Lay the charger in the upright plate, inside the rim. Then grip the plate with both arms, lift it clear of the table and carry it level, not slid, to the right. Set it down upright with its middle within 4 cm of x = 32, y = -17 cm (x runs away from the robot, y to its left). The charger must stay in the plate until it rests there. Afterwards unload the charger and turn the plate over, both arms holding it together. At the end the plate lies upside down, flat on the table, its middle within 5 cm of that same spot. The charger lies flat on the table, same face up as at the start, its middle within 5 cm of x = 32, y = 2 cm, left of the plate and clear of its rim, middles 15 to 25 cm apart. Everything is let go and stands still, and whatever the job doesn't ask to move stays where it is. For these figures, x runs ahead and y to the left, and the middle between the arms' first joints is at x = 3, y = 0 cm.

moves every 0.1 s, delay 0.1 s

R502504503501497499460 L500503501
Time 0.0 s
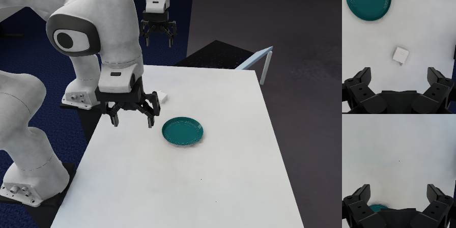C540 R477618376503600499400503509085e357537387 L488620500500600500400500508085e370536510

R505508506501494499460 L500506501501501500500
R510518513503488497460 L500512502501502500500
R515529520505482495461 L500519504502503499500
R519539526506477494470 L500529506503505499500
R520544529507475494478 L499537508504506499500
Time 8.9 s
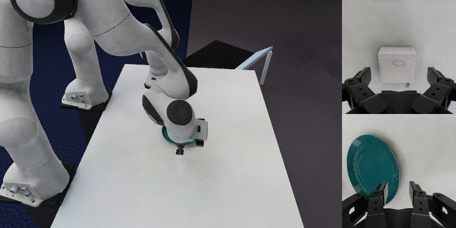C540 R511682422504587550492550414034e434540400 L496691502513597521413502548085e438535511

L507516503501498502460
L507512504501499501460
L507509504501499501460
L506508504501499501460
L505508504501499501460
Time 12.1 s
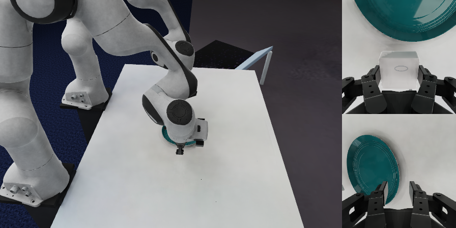C540 R511682422504587549492550414034e433540400 L505683479489597522415502448054e442536502

L507501476499472502490
L507501476499472502490
L507500477499471502490
L507500477499471502490
L508500477499471502490
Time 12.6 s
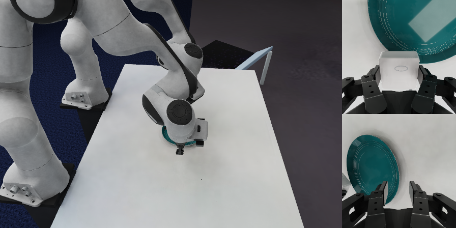C540 R511682422504587549492550414034e433540400 L507684471482597517437502422054e446539501

L508500478499472502490
L508500478499472502490
L509502474499472502490
L510504471499472502490
L509503477499480502490
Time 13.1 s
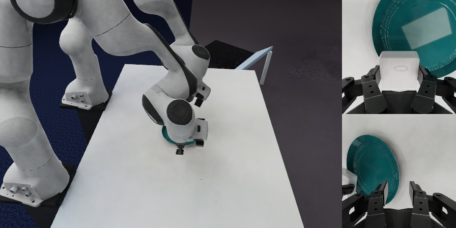C540 R511682422504587549492550414034e433540400 L510684463478597509467502406054e450541500

L508505479498484502490
L508505481498487502490
L508505482498489502490
L508504483499490501490
L508504484499492501490
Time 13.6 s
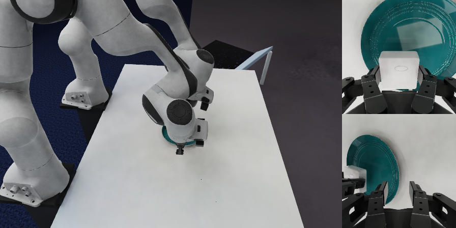C540 R511682422504587549492550414034e433540400 L512687456477597506481502402054e453544498

L507503485498493501490
L507502486498493501490
L507502487498493501490
L507502488498494501490
L507501490498495501490
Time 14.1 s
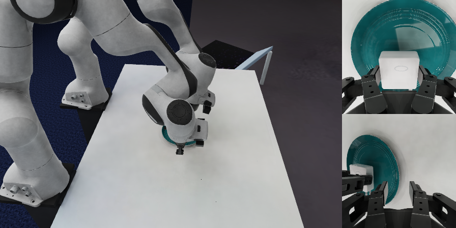C540 R511682422504587549492550414034e433540400 L513688453476597505488502401054e456546497

L506500492498496501490
L505499494498497501490
L504498496498497501490
L504497496498498501490
L503497497
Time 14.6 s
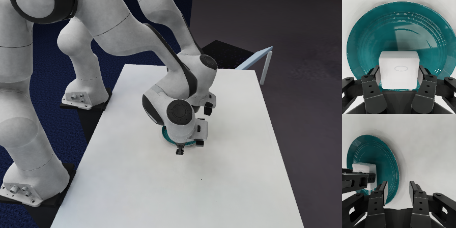C540 R511682422504587549492550414034e433540400 L513689451476597504490502401054e457547496

L503497497
L502498498
hold
hold
hold
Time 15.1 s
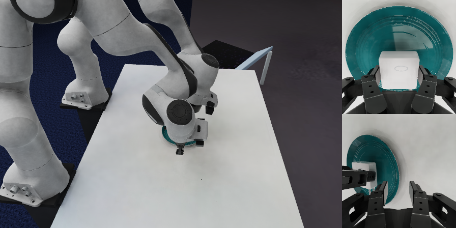C540 R511682422504587549492550414034e433540400 L514688450475597502492500400054e457547496

hold
hold
hold
hold
L500502500
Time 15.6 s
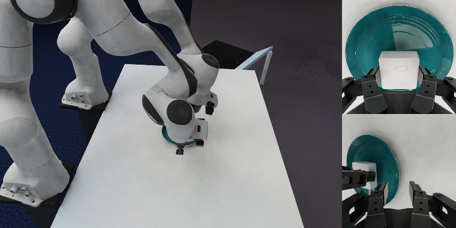C540 R511682422504587549492550414034e433540400 L514689451475597502491500400054e457547496

L500505501
L500507500
L500509500
L501509500
L501509499
L502509499
L503509499
